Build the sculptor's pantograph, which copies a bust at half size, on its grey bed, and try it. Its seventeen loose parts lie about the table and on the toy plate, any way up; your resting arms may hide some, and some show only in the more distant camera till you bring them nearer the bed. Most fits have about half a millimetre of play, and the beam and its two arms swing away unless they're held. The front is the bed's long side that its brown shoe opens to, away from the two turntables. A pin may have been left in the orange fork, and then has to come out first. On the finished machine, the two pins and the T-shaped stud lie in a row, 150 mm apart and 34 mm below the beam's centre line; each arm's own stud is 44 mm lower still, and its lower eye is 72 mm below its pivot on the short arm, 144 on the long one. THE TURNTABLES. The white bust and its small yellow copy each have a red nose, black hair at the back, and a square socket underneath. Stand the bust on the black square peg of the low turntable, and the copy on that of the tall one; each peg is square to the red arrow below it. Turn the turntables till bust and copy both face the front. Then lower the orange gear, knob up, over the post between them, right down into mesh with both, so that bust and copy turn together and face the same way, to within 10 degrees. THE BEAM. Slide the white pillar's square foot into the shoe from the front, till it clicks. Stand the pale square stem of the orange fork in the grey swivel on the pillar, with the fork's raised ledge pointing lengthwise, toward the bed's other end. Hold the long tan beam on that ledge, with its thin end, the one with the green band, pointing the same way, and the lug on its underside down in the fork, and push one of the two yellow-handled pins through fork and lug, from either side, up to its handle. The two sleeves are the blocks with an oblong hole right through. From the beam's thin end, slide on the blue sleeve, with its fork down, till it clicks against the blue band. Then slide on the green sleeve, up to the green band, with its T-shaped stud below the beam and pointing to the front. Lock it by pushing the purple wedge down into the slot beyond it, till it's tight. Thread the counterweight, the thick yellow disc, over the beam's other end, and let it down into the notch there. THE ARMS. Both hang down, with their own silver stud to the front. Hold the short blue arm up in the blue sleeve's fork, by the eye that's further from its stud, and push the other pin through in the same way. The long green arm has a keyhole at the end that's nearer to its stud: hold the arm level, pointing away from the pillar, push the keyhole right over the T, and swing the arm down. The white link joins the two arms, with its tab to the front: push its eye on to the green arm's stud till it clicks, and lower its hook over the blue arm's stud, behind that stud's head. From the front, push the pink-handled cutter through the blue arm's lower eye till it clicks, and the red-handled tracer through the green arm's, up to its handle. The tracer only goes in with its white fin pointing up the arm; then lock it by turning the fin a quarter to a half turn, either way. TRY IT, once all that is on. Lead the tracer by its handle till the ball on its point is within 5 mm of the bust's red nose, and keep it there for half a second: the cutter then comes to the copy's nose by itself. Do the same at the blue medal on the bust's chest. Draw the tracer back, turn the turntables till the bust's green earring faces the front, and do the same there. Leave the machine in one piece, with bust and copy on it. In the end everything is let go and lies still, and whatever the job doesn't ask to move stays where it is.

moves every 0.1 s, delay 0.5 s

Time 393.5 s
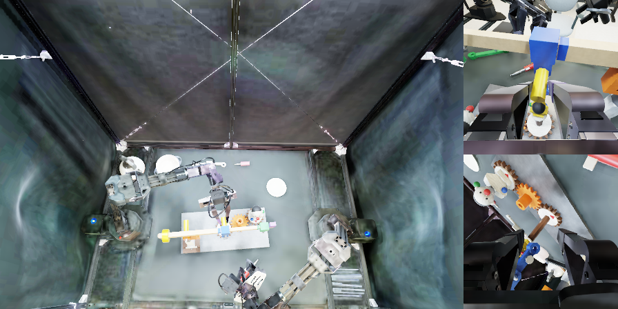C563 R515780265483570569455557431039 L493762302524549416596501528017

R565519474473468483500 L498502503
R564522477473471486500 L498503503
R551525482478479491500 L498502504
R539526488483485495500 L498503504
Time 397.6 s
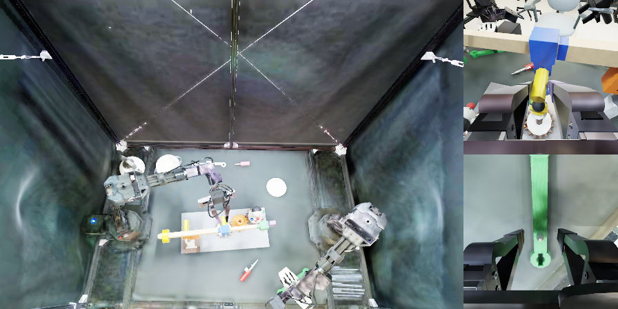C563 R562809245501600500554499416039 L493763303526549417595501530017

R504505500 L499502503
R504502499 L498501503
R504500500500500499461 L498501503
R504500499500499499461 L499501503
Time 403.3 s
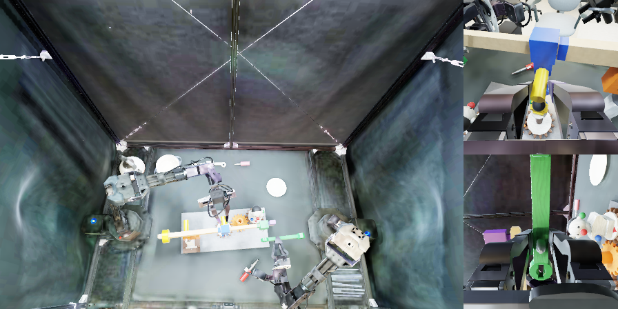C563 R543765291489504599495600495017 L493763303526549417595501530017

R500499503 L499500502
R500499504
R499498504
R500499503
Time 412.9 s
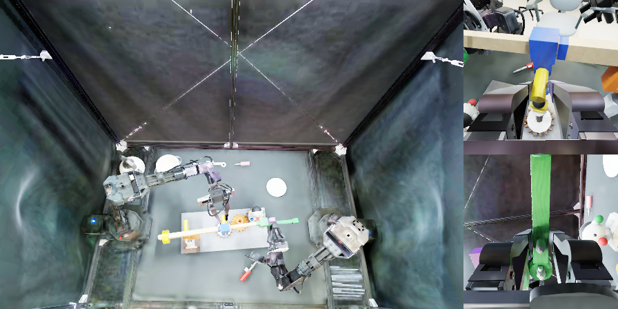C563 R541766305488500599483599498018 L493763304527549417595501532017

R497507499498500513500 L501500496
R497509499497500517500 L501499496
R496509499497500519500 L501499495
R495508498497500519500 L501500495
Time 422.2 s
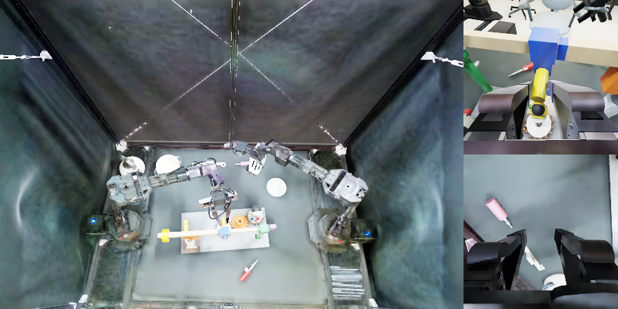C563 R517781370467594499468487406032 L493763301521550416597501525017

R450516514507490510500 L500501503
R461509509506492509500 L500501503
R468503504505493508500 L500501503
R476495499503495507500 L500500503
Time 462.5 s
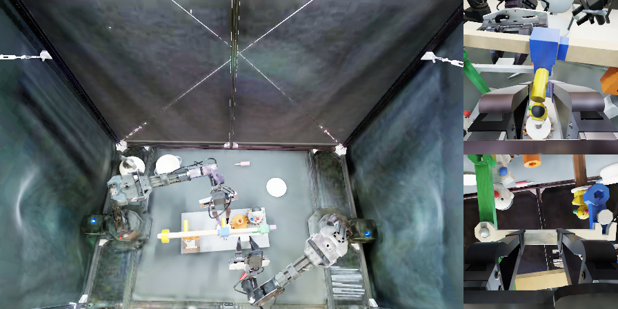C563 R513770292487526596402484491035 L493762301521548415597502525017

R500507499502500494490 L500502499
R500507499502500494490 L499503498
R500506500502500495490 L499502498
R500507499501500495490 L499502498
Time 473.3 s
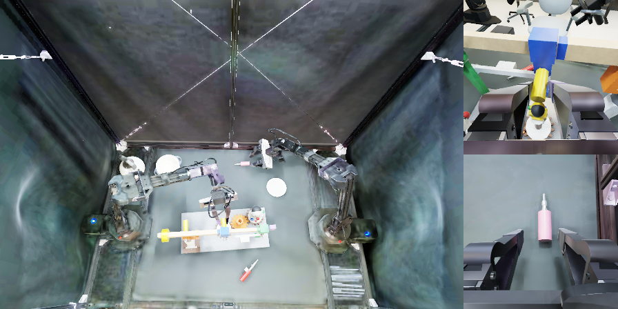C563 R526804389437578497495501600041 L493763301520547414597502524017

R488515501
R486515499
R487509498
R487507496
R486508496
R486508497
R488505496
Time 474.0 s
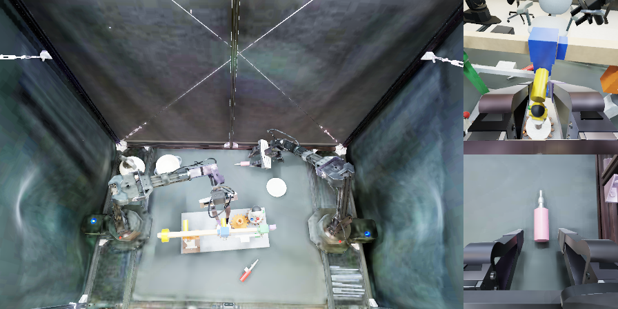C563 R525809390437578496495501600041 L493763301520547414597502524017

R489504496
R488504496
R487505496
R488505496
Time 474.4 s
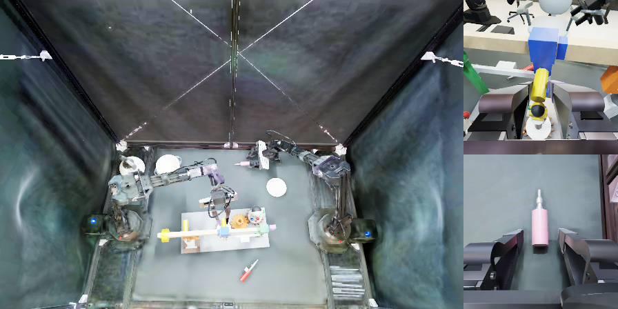C563 R522812391437578496495501600041 L493763301520547414597502524017

R490501497
R492500496
R493499496501500501460
R493499496501500501460
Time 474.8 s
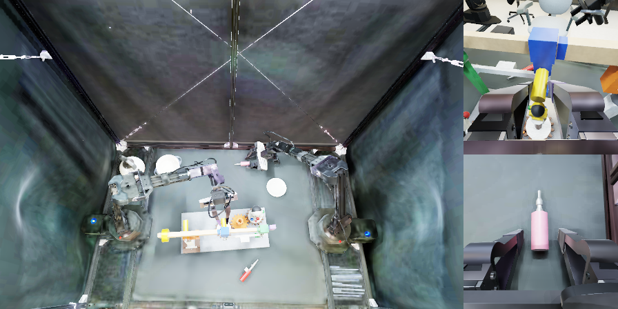C563 R521813390437578496495501600041 L493763301520547414597502524017

R494500495500500501475
R494500494500499501482
R495500494500499500482
R495501494499499500482
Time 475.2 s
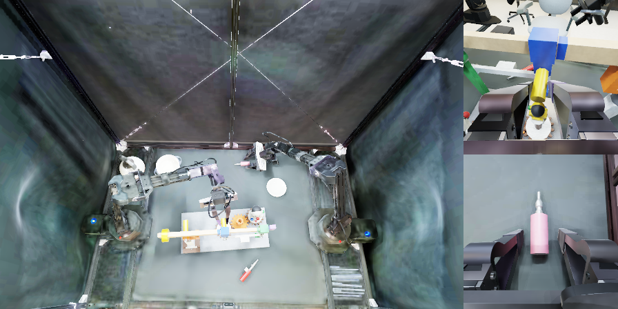C563 R520814391437577497495500600026 L493763301520547414597502524017

R496500494
R496500494
R496500494
R496500494
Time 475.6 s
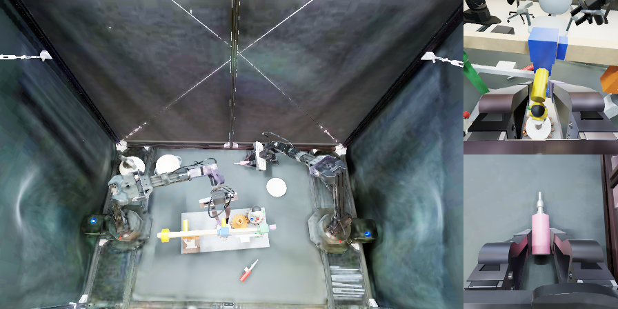C563 R520814391436577497496500600019 L493763301520547414597502524017

R495500495
R496500495
R496500495
R496500495
R496500495
R496500495
R496500494
R496500495
R496500495
R496500495
R496500495
R496500495
R496500495
R496500495
R497499496
R498500497
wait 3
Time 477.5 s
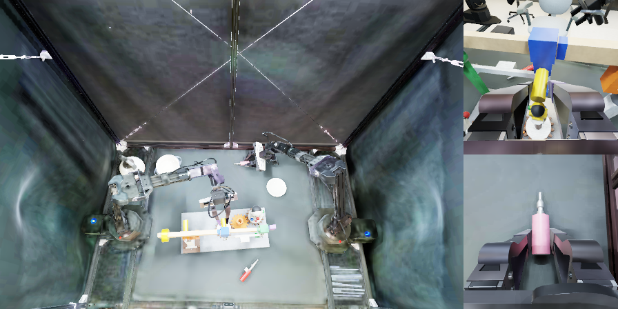C563 R519814390436577497495500600019 L493763301520547414597502524017

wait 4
R500489500
R500477499
R504465497502497500490
R507456496506494500490
R522453488512487498490
R535452479517481497490
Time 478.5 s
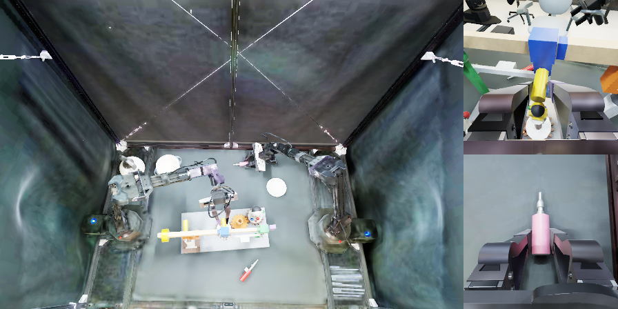C563 R519814390437577496495501600019 L493763301520547414597502524017

R545453469520476496490
R551455466521474495490
R551460458521472493490
R549465452522470492490
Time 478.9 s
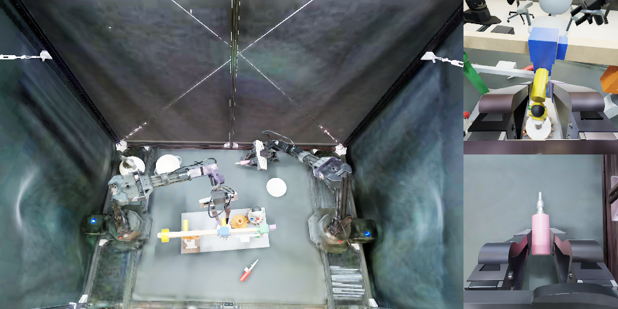C563 R520804387438578495490498599019 L493763301520547414597502524017

R545470447523466492490
R542474443523463491490
R537479439523459491490
R535483439523458490490
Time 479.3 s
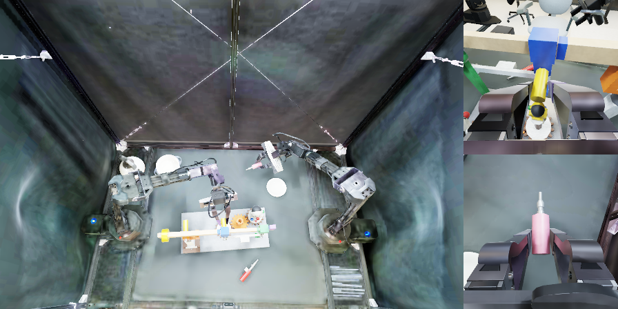C563 R536786373444583496456475586019 L493763301520547414597502524017

R533488442522457490490
R531491445521456490490
R530496451520456490490 L500501499
R529498456520456491490 L501502499500501501490
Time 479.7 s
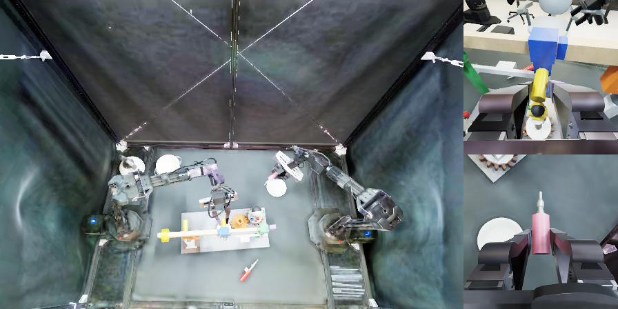C563 R549776356452588498426461555019 L493763301520547414597502524017

R527500461519455491490 L501501498
R525501464518454491490 L501501498
R521504468516454490490 L501501497500502500490
R518505470516454490490 L502501497
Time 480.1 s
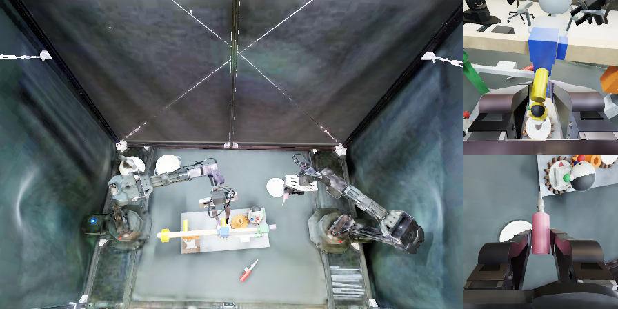C563 R561769333463593501407464489019 L493763301520547414597502524017

R514507473515454490490 L502502498
R511508473514453491490 L501503498
R506508474513453490490 L501503498
R504507475513453490490 L501503498
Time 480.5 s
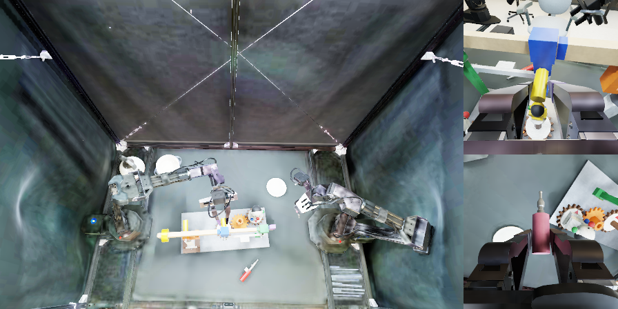C563 R569768318470595504428480434019 L493763301520547414597502523017

R500507474513453489490 L501503499
R497506473513454490490 L501502498
R493504471514454490490 L501503497
R490502469514454490490 L501502498
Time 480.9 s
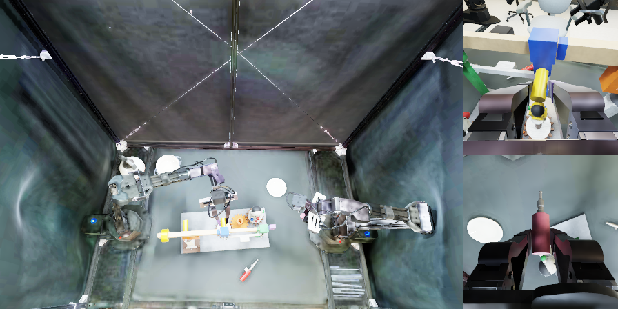C563 R573769307475597505469497405019 L493762301520547414597502523017

R486501465516454491490 L501503499
R483500462517454491490 L501503498
R474500456519455491490 L502502498
R466499453521456491490 L501503498
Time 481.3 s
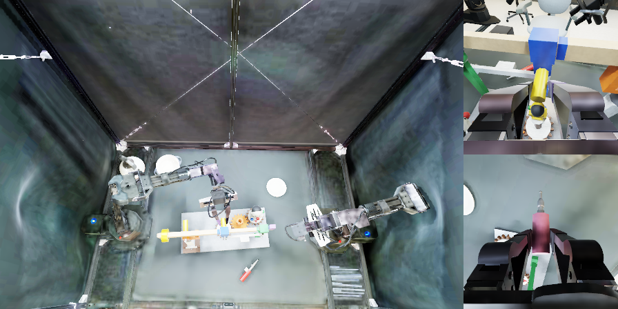C563 R574771297482598507528512405019 L493762301519547414597502523017

R453500453523462492490 L501503498
R443502453524467493490 L501503498
R433506461523476494490 L502502498
R429509468521482495490 L501503499
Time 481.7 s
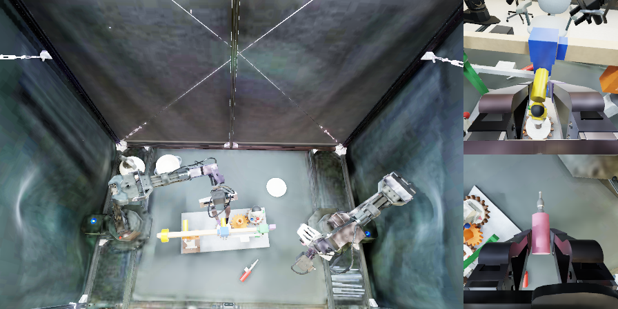C563 R570772282487597518582521446019 L493762301519547414597502523017

R425511478519488496490 L501503498
R423514487518492497490 L501503498
R421514498515496499490 L501503498
R421514506514499500490 L501502498
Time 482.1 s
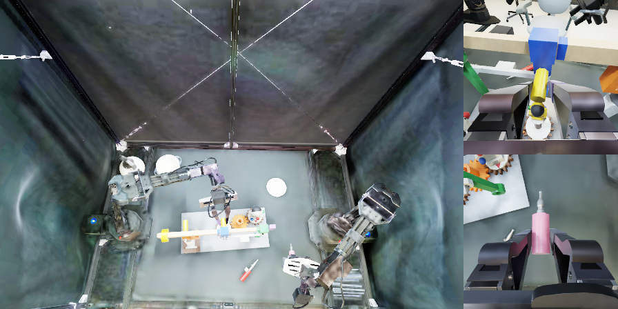C563 R556772268485592536597520487019 L493762301519547414597502523017

R424511515512501501490 L501503498
R429509522511503501490 L502502498
R441507528509504502490 L502503498
R453507530508505501490 L501503498
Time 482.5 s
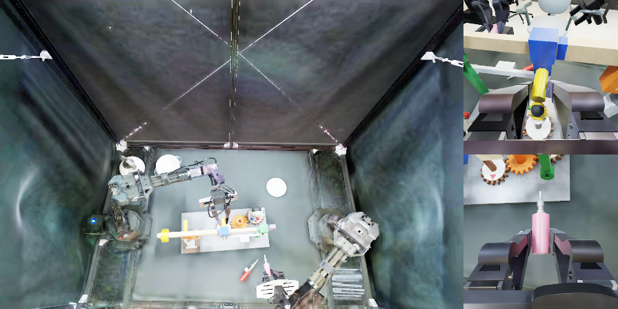C563 R528778259483582555599514510019 L493762301519547414597502523017

R466503525506504501490 L501503498
R475501521505504501490 L501503498
R485498513503502502490 L501502498
R492496508 L501503498
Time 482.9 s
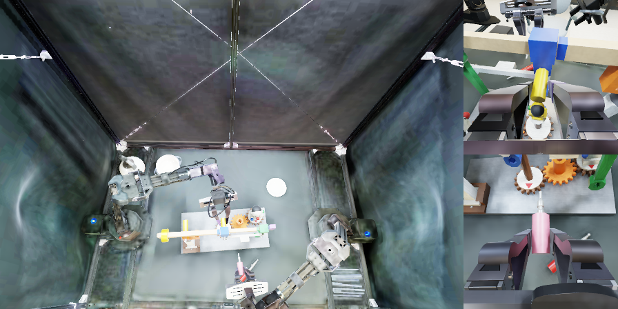C563 R507782263484575564599513510019 L493762301519547414597502523017

R495495506 L501503498
R495495505 L502502498
R496495505 L501503498
R496495506 L502502498
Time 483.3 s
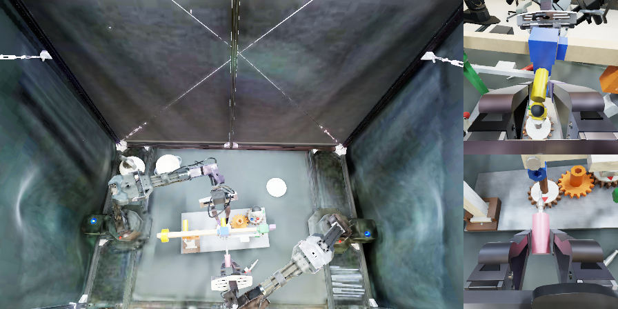C563 R496785271487570570599512507019 L493762301519547414597502523017

R496495505 L501502498
R496496505 L501503498
R496495506 L501503498
R496495506 L501503498
R496495506 L502502498
R496495505 L501503498
R496495505 L502503498
R497497504 L501503498
R497497504 L501503498
R497497504 L501502498
R497497504 L501503498
R497497504 L501503498
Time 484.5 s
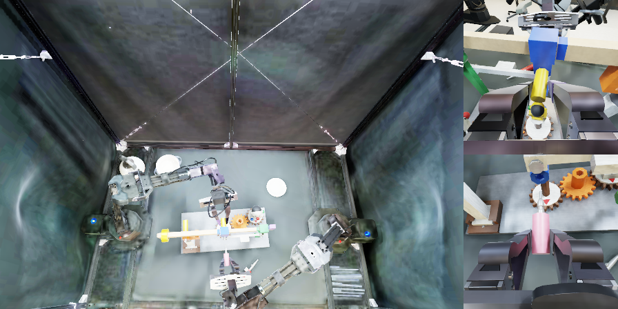C563 R496785271486570570599513507019 L493762301519547414597502523017

R497497504 L501503498
R497497504 L502503498
R497498505 L502502498
R497497504 L501502498
R497497504 L501502498
R497497504 L501502498
R498498505 L501502498
R497498504 L501503498
R498497504 L501502498
R499498503 L501503498
R498498503 L501503498
R499497506499501500490 L501503498
R499496508497501500490 L501502497
R499496509 L501503498
R499495510498501499490 L501502498
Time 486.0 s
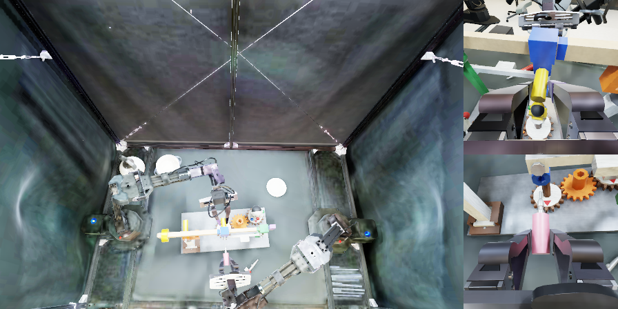C563 R495784271486570570599513506019 L493762301519547414597502523017

R499493510 L501503498
R500493508498501501490 L501503497
R500492509 L501503498
R500492509 L501503498
R500491508 L501503498
R500492509 L501502498
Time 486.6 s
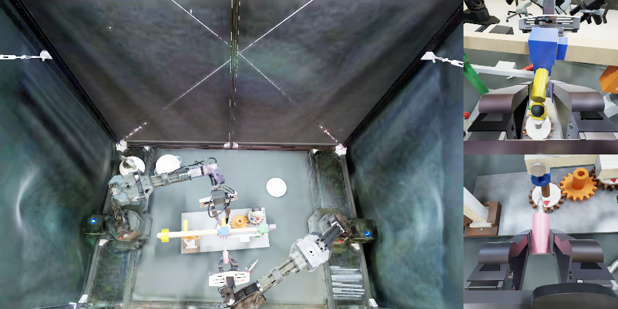C563 R495786274488572569599511505019 L493762301519547414597502523017

R499491509 L501503498
R500491510 L501502498
R500491509 L501502498
R500492508 L501502498
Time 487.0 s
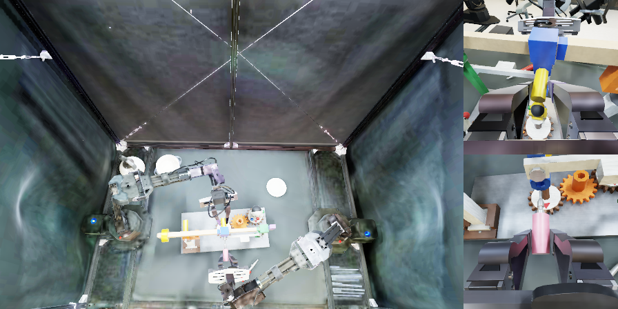C563 R495786276489572568599511505019 L493762301519547414597502523017

R500492508 L501502498
R500492508 L501502498
R500491509 L501502499
R500491508 L501502499
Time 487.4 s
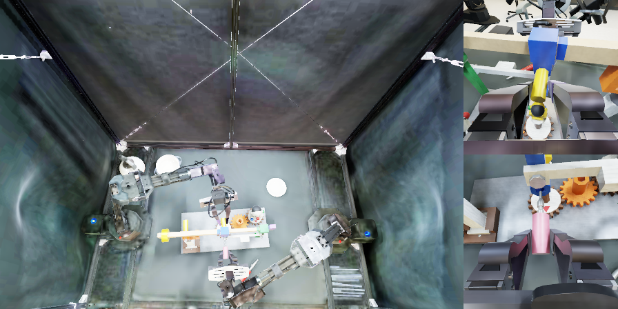C563 R495786278489572568599511505019 L493763301519547414597502523017

R500491508 L501502498
R499492508 L501502498
R499492509 L501502499
R499491510 L501502499
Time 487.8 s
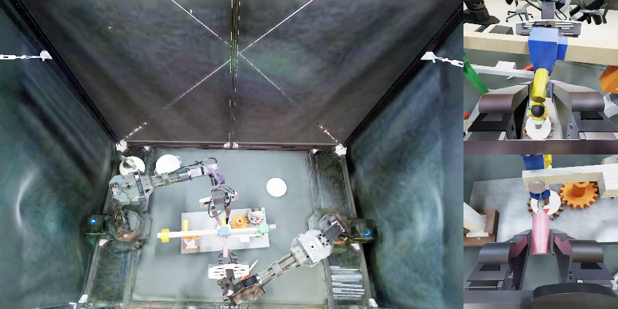C563 R495786279489572568599511505019 L493763301519547414597502523017

R500491510 L501502498
R500492510
R500493509 L501502499
R500494506 L501502499
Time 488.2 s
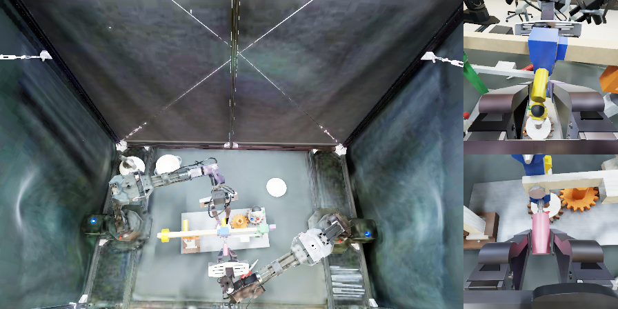C563 R494786281489572568599511505019 L493763301519547414597502522017

R500495500499499501490 L501502498
R499496497
R500496497
R500496498
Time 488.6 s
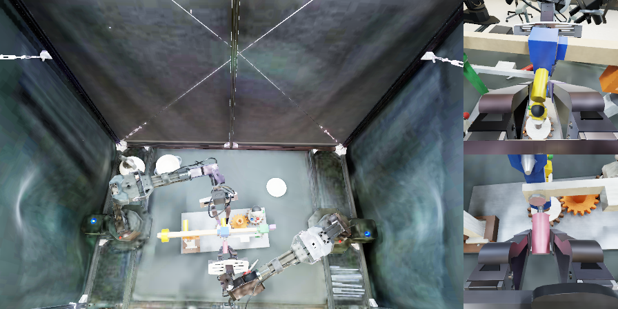C563 R494786283489572568599511505019 L493763301519547414597502522017

R500496499
R500496499
R500496499
R500496499
